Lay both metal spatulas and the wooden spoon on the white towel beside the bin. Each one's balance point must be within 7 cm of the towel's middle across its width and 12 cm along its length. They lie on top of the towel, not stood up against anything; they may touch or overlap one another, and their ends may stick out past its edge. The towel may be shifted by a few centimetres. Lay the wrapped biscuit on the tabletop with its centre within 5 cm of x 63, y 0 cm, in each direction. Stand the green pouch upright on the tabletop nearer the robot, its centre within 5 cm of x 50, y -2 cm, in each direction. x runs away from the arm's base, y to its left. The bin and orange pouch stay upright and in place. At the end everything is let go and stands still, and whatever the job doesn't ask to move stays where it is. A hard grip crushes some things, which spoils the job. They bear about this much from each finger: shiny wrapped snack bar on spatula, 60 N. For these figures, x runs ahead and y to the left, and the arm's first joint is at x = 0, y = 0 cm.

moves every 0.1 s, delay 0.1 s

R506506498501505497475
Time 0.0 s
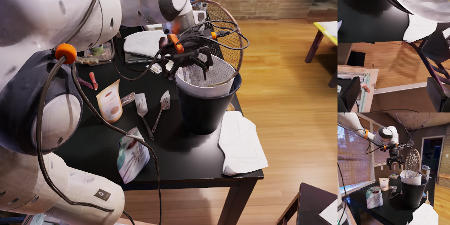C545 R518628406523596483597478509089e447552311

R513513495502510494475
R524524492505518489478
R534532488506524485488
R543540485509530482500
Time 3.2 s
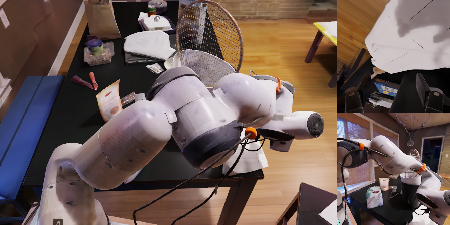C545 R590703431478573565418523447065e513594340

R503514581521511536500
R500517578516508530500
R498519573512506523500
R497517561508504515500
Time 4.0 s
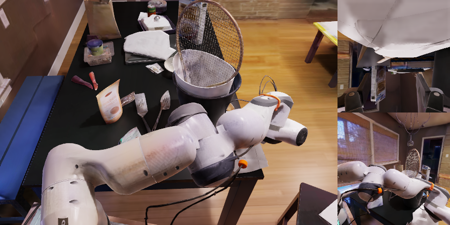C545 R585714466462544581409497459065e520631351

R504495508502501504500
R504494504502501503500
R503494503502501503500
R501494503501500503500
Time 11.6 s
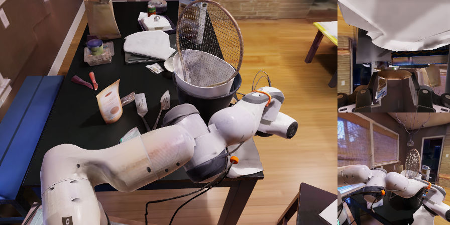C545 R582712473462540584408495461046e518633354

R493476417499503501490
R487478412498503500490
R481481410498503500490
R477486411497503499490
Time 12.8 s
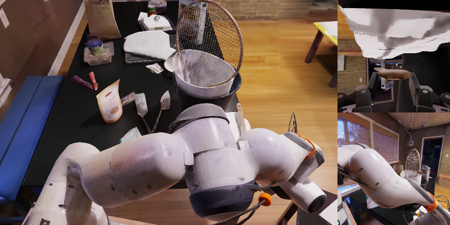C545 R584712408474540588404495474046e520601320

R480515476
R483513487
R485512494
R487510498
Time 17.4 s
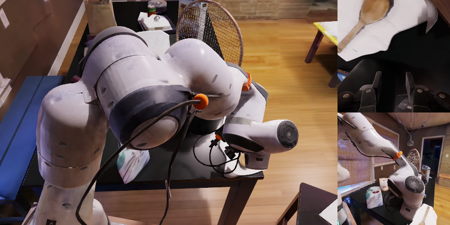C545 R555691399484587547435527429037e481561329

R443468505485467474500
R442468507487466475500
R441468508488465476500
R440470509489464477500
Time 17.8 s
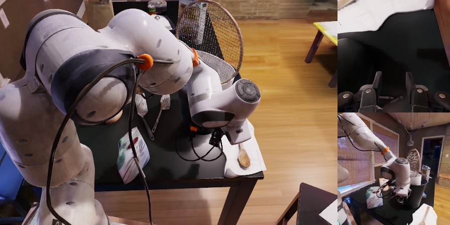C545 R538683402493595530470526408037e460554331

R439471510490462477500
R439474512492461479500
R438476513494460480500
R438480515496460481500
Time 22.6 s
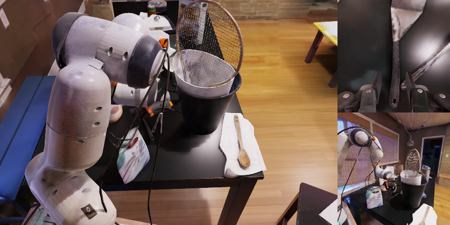C545 R474715449495599511591500542037e471569362

R498531512502503501500
R499522511502503500500
R500514510502503500464
R499509509502502500464
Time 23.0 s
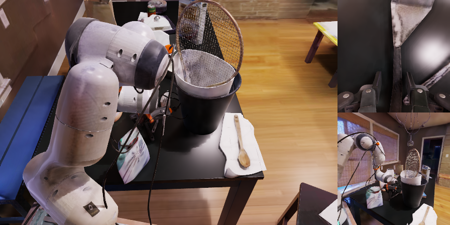C545 R473724450494599511591501542034e474574367

R499507509502502500467
R499506508502502500476
R498507507502502500486
R498507507502502500487
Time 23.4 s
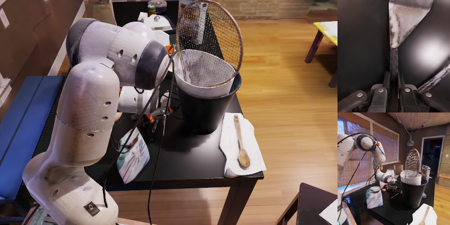C545 R474724451494599511591501541013e474574368

R498507506501502500487
R498507504501501500487
R498507502
R498507501
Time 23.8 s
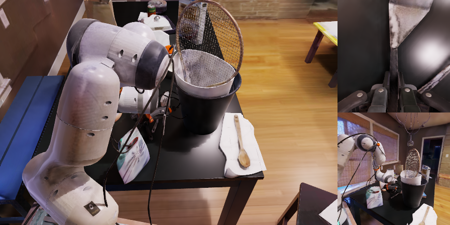C545 R474724453495599513591499540013e474575368

R498507500
R498507499
R498501499
R498495499
R498481499
R498467499
R499467498
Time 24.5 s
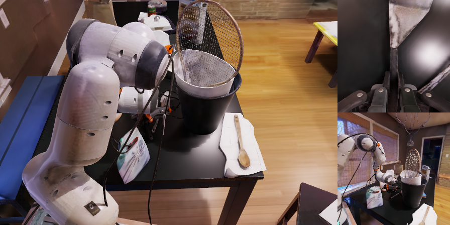C545 R473723454495599514591499540013e473574368

R501471496
R501479493
R500485491
R499488490
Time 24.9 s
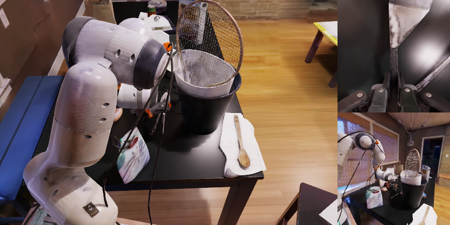C545 R473718455496599515592498540013e473572366

R499489490
R500489491
R500492493
R500495495
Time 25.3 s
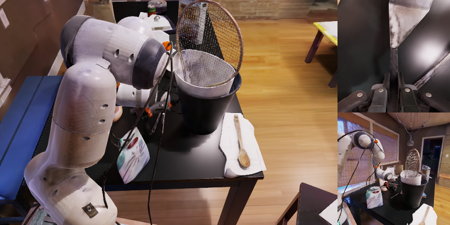C545 R473716454495599513592500540013e473571364

R500498498
hold
R500502501
R500502502
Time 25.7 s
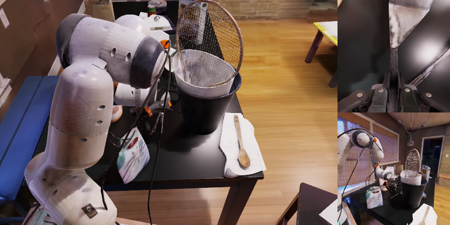C545 R473715452495599513591500540013e472570363

R500502502
R500502502
R500502502
R500502502
R500502502
R500502502
R498491501501502501490
R496479499501504501490
R491460495502509500490
R487444489503513499490
R477432476504523499490
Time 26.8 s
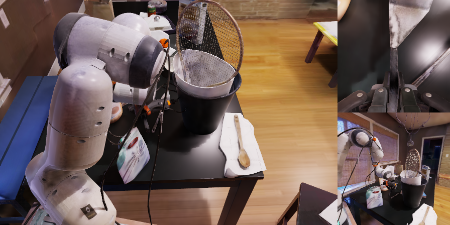C545 R471709454493599516594501535013e468566358

R469426465505531500490
R466424453506536500490
R469425445507538501490
R484425438506533501490
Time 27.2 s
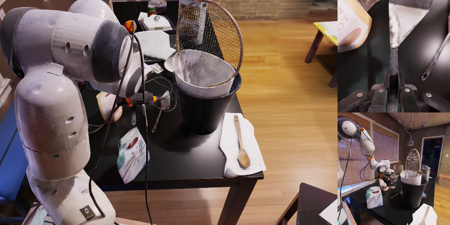C545 R461692449493597523599505510013e455557345

R496424434506528501490
R512424434505517501490
R524425435504508502490
R534431437503499503490
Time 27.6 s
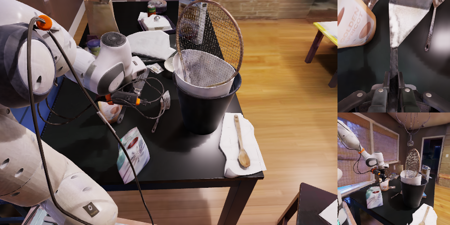C545 R460669431495596527598509485013e431553317

R540437439503493504490
R544448440504490504490
R548456440505488504490
R554468437505487502490
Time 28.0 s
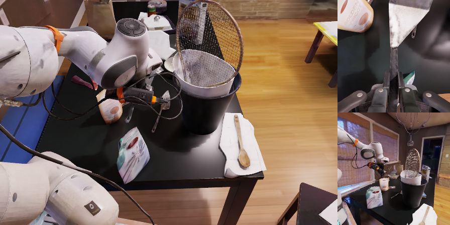C545 R471654417489595530599514492013e423557298

R558477436506488501490
R561489436507489501490
R562497437508490500490
R564506439508492501490
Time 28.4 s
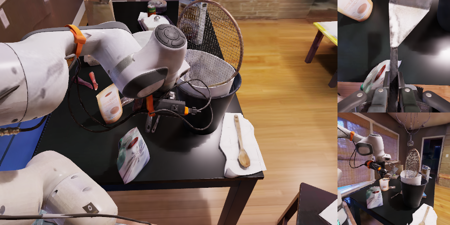C545 R491647398481591537598518506013e422560290

R565512442507493501490
R568518448505494502490
R571523453503495503490
R577528461500497505490
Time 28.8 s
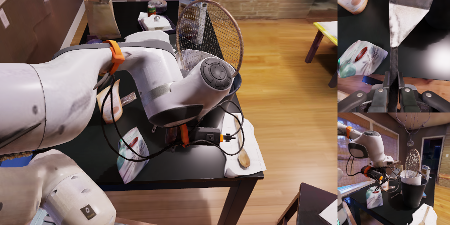C545 R508650383478586545597518513013e428559291

R581533466497498507490
R584538474494499508490
R585541482493499509490
R585545495492499509490
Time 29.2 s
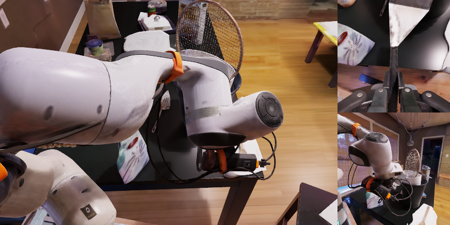C545 R529658373473584546596524513013e446554304

R586548504490498509490
R584552516489497509490
R582554526487496508490
R576555537486494507490
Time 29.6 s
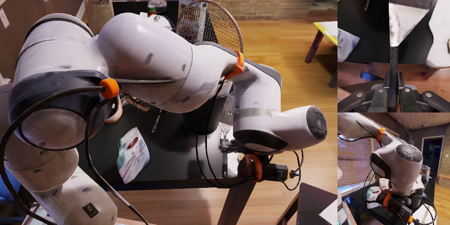C545 R550670375466584542594532511013e469557328

R570554545486492506490
R563552553487491506490
R558550557488491505490
R554550557488493505490
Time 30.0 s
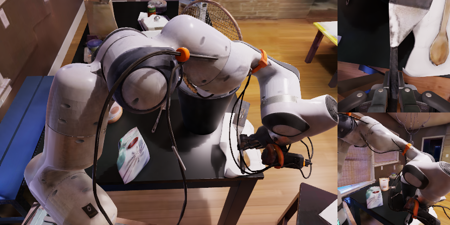C545 R565683388460586531592537515013e486570349

R552551557488495505490
R546551551489496504490
R542552546490497504490
R533550536492499503490
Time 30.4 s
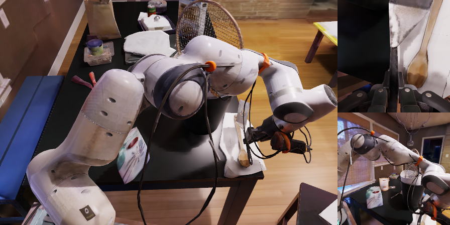C545 R576697405455587520589541519013e500590361

R527547529494500502490
R522539521495501501490
R518532517496502501490
R514523511496502501490
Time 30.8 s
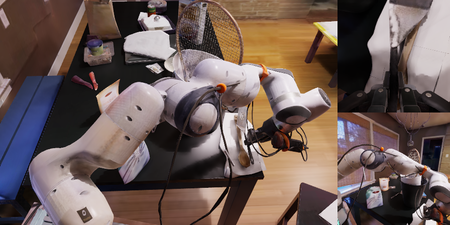C545 R581711414453587515588544521013e508609364

R511518507497503501490
R509514504497503500490
R507510502497503500490
R505506502497503500490
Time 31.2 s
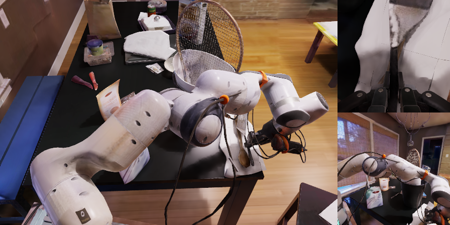C545 R583717416453587515587544521013e511617364

R505504502498503500490
R504502502498504500514
R504501501498504500513
R504501501498504500513
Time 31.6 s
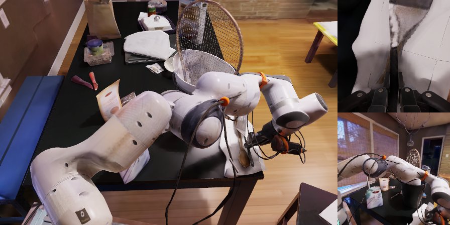C545 R583718416453587515587544521021e512618364

R504501501497503500505
R504501501497503500500
R503502500497503500500
R502502499
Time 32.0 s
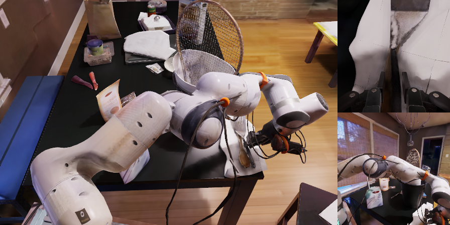C545 R584718417453587515588544519026e512618364

R501502498
R500501498
R500500498
hold
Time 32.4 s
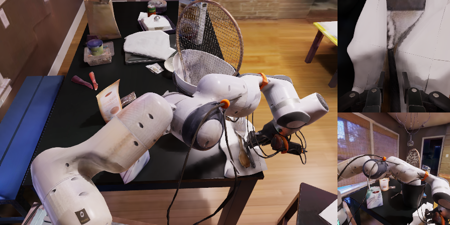C545 R584718417453587515588545517026e512620363

hold
R500500498
hold
hold
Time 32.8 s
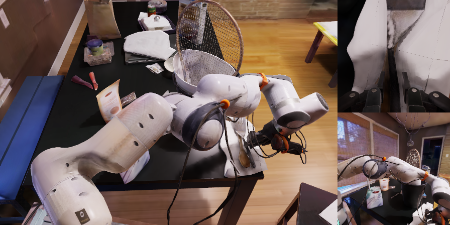C545 R584718416453587514588545517026e512620363

hold
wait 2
R500488498501499500500
R501477497502498499500
R496459493505496498500
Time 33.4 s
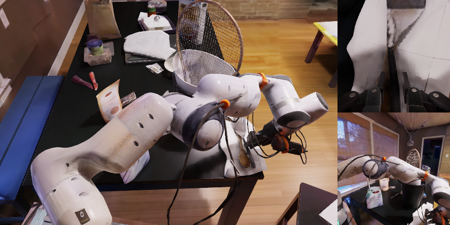C545 R584718416453587514588545517026e512619363

R491444490508494497500
R473438484513489495540
R468451484512490496540
R451453481515486493540
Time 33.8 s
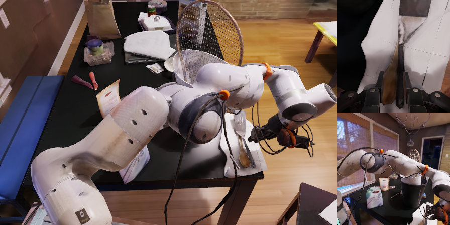C545 R585702414455588518588539526038e508605362

R434461477518483490540
R419463473521479486534
R405464470522477484525
R390470464521476484516
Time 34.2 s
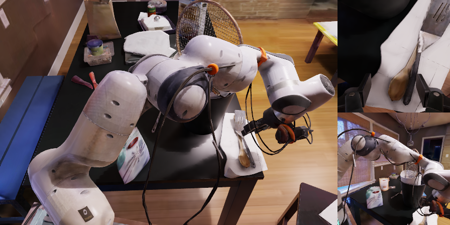C545 R576688414465590527585519548073e495583357

R377481460518476484507
R369491458516475483500
R366496461513474481500
R368495465510474479500
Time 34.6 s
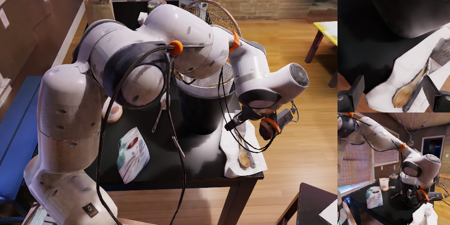C545 R552677410475590535572493569080e474562342

R377490477508474476500
R389480489508473473500
R398477504506472472500
R405479512504472472500
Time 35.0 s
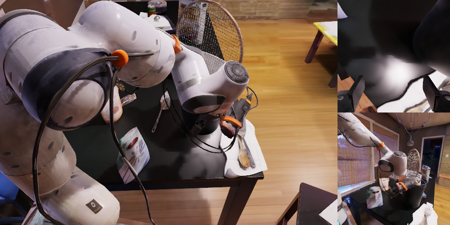C545 R525675409486593534551478583080e456553324

R414485523501473474500
R422491531498475476500
R433497541495477480500
R441502548493478482500
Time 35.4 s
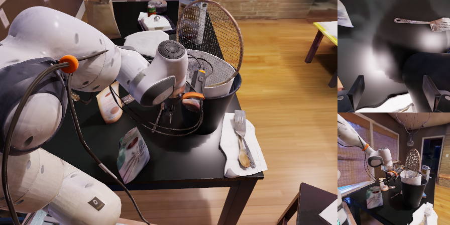C545 R497668421503595530513470594080e442552314

R449508556491479486500
R455513563490479489500
R459520569488479494500
R462526571486480497500
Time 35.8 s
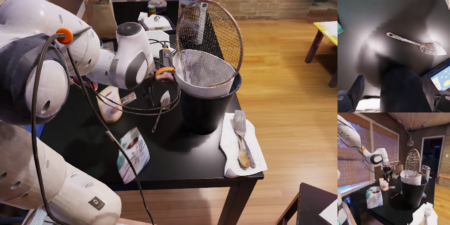C545 R483667435512596525489477597080e441552321

R464532573485480501500
R466536575484480503500
R467541576484479506500
R468544577484478508500
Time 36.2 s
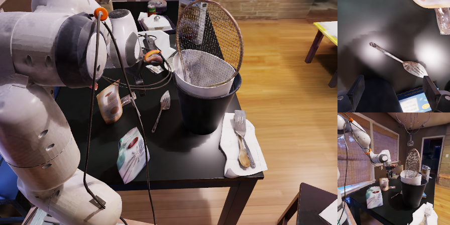C545 R471672456510598514469490594080e450555342

R470548577485477511500
R471550577486477512500
R473550570487479512500
R474549564489480512500
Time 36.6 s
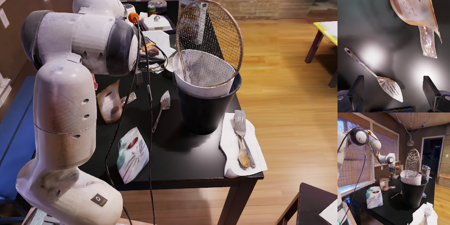C545 R461683479499600500449499586080e459570367

R477544552491483510500
R480538543493486508500
R484529530494489506500
R486522522496491505500
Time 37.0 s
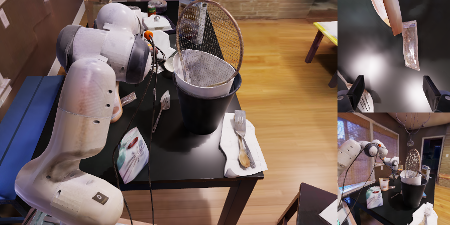C545 R457693491492599493440500580080e463585382

R489515513497492503500
R491510507498493502500
R491508502498494501500
R491507499499495501500
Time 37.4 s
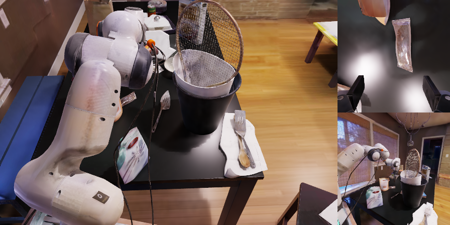C545 R456696496489599491438500578080e463592387

R491507498499495501500
R491507497499495501500
R492507497499496501500
R495505497
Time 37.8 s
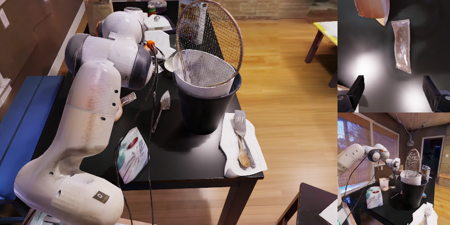C545 R455696496489599490436500576080e463593388

R498502498
hold
R502499499
hold
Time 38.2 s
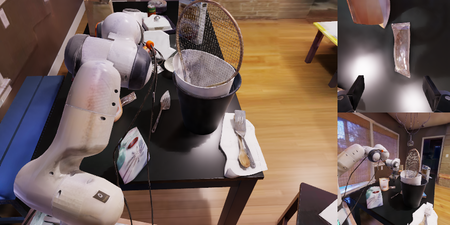C545 R454698495489599490434500575080e463593388

hold
R498498500
R498498500
R498498500
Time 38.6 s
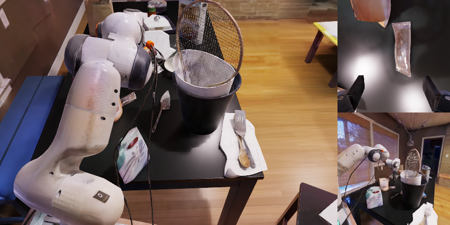C545 R454698495489599490434500575080e463593388

hold
hold
hold
hold
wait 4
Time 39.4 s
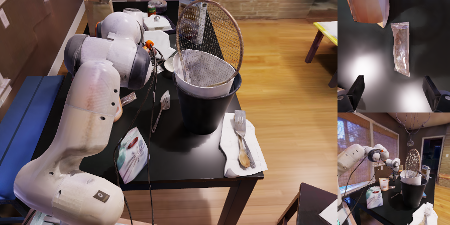C545 R454697495488599490434500576080e462594388

R496514502499498501500
R492528506498497502500
R488541509497496503500
R487550508498497503500
R488554506499498502500
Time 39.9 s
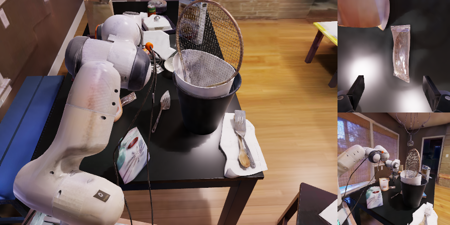C545 R452703495488598487432501573080e462596390

R491555504
R494554505
R497539506
R499531507
